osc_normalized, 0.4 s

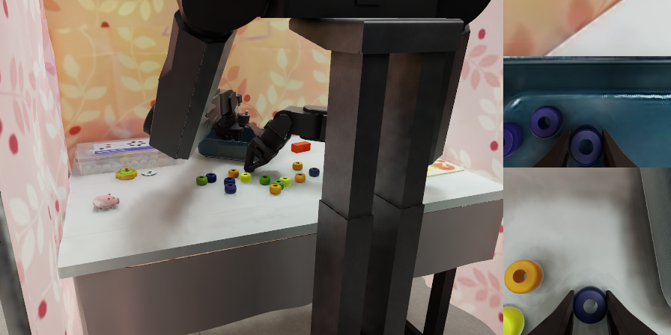R 389 0 16, 41 42 -81, 72 -70 0, 26. L 571 -20 33, 40 -37 -84, -65 -76 2, 26. Camera -578 382 391, 87 -35 -34, -37 -93 1

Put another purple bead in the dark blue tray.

[-0.014, -0.025, 0.078, -0.004, 0.000, 0.009, 0.77, -0.019, 0.017, 0.013, -0.010, -0.008, 0.018, 0.23]
